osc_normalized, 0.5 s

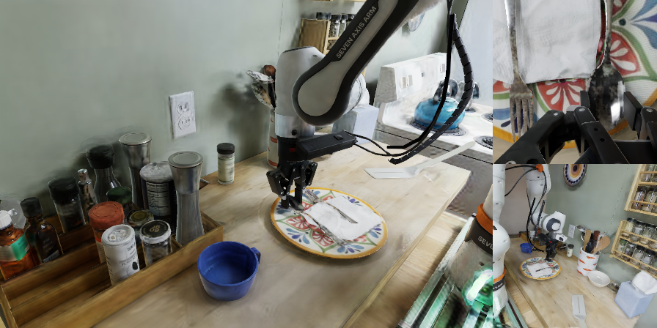R 385 137 39, -12 4 -99, 18 98 2, 38. Camera 29 666 463, 62 -64 -46, -70 -71 4

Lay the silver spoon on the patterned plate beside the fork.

[0.000, 0.002, 0.002, 0.004, 0.000, 0.002, 1.00]
